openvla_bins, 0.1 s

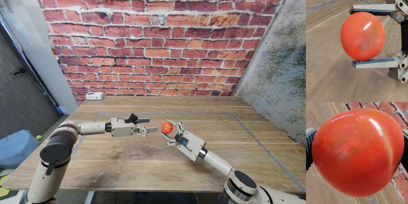R 62 123 514, -65 -35 67, 46 -89 -2, 61. L 1 103 480, 89 4 45, 42 29 -86, 76. Base. Camera 538, 0 -82 -57

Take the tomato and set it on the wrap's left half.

128 128 128 128 128 128 148 130 129 130 127 126 130 255 128 128 128
